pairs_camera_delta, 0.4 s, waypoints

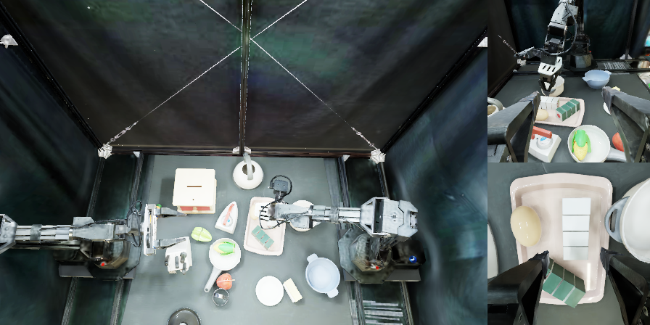R 110 196 1200, -1 19 98, 99 15 -2, 53. L -187 198 988, 100 -6 5, 7 90 -43, 68. Camera 1257, 2 -43 -90

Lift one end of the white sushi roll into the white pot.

R: position x=+0 y=+17 z=+61 rotation rx=-0.3 ry=+2.2 rz=+0.5 grip=-1 | L: position x=+0 y=+0 z=+0 rotation rx=+0.0 ry=+0.0 rz=+0.0
